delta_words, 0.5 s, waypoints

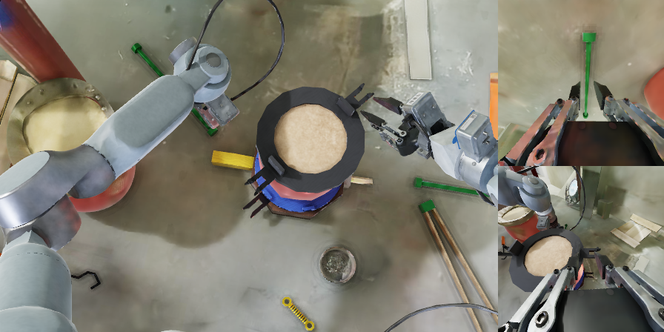R 209 918 321, -56 59 58, 71 -2 71, 32. L -125 1188 428, -16 97 18, -75 0 -66, 25. Camera 1247, 0 97 23, 100 0 0

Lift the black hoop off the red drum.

R left 26 up 6 away 8 tipaway 2 cw 3 tipleft 3 open 1 L right 1 tipaway 0 open 1
